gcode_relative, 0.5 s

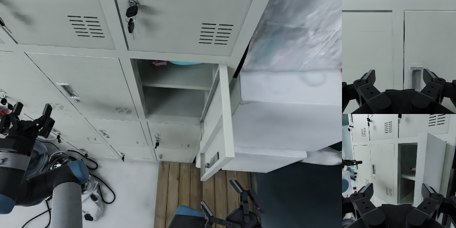R 397 25 557, 79 62 0, 62 -79 0, 85. L 612 585 533, 100 0 -1, 0 -100 1, 85. Camera 349 140 1120, 41 3 -91, 7 -100 0

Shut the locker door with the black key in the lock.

T1 G91 G1 X43.8 Y21.2 Z1.1 A0.5 B0.2 C2.4 S84.5
